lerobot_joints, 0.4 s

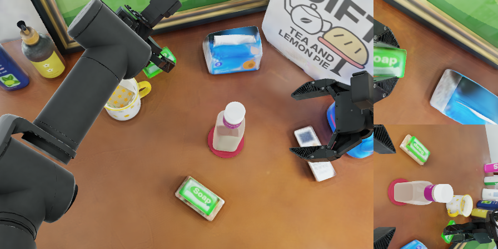R joints -32 -81 55 -113 -44 7 43, 388 -190 179, 14 75 -65, 98 -17 0, 108. L joints -58 6 -51 -52 1 58 -44, 612 52 57, 24 -33 -91, -80 -60 0, 46. Camera 158 19 878, 32 -2 -95, -6 -100 0
{"right_j1.pos": -32.1, "right_j2.pos": -81.3, "right_j3.pos": 55.0, "right_j4.pos": -113.4, "right_j5.pos": -43.7, "right_j6.pos": 7.4, "right_j7.pos": 42.8, "right_grip.pos": 100, "left_j1.pos": -57.8, "left_j2.pos": 6.0, "left_j3.pos": -50.7, "left_j4.pos": -51.6, "left_j5.pos": 1.0, "left_j6.pos": 58.2, "left_j7.pos": -44.2, "left_grip.pos": 43}

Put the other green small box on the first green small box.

{"right_j1.pos": -32.1, "right_j2.pos": -81.3, "right_j3.pos": 55.0, "right_j4.pos": -113.4, "right_j5.pos": -43.7, "right_j6.pos": 7.4, "right_j7.pos": 42.8, "right_grip.pos": 100, "left_j1.pos": -59.5, "left_j2.pos": 7.8, "left_j3.pos": -53.6, "left_j4.pos": -54.5, "left_j5.pos": 5.7, "left_j6.pos": 60.4, "left_j7.pos": -42.5, "left_grip.pos": 28}
